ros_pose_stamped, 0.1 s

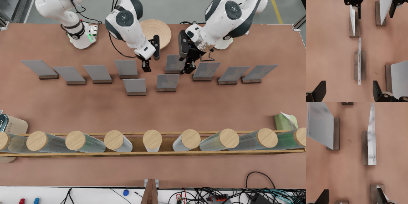R 347 -6 237, -4 25 -97, 100 2 -4, 75. L 399 162 307, 3 -36 -93, -100 -2 -2, 75. Camera 874 19 1046, -35 0 -94, -1 100 0
right_pose: {position: {x: 0.3468, y: -0.0058, z: 0.2375}, orientation: {x: -0.697, y: -0.706, z: -0.074, w: 0.101}}
right_gripper: {position: 0.0751}
left_pose: {position: {x: 0.3992, y: 0.1619, z: 0.3069}, orientation: {x: 0.699, y: -0.691, z: 0.137, w: 0.120}}
left_gripper: {position: 0.0753}

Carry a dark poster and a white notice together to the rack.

right_pose: {position: {x: 0.3662, y: -0.0369, z: 0.2431}, orientation: {x: -0.692, y: -0.706, z: -0.105, w: 0.113}}
right_gripper: {position: 0.0753}
left_pose: {position: {x: 0.3938, y: 0.1394, z: 0.2858}, orientation: {x: 0.699, y: -0.689, z: 0.138, w: 0.134}}
left_gripper: {position: 0.0748}
